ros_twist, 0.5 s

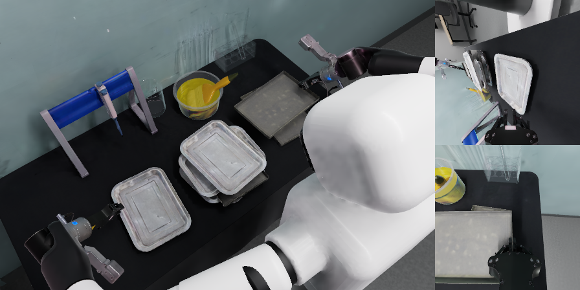R 496 -397 89, 58 7 -81, 12 -99 -1, 2. L 427 376 102, 30 -69 -65, 5 70 -72, 14. Camera -82 375 1103, 44 -31 -84, -57 -82 0

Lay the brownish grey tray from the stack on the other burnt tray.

right_twist: {linear: {x: 0.008, y: -0.031, z: -0.023}, angular: {x: 0.00, y: 0.00, z: 0.00}}
right_gripper: {position: 0.000}
left_twist: {linear: {x: 0.000, y: 0.000, z: 0.000}, angular: {x: 0.00, y: 0.00, z: 0.00}}
left_gripper: {position: 0.014}
